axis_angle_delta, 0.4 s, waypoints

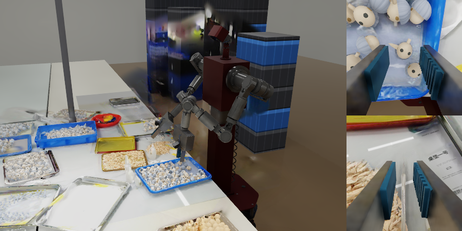R 451 -61 46, 64 -20 -75, -30 -95 0, 18. L 406 296 59, 9 -9 -99, 11 -99 10, 33. Camera 942 1681 839, -32 -88 -34, -94 34 0

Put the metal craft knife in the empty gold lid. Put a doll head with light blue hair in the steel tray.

right position: -0.1 0.0 -2.1; rotation: -0.12 0.99 -0.02 0.2; gripper: 1.8
left position: -0.1 0.0 -0.3; rotation: -0.16 0.03 0.99 17.3; gripper: 3.2
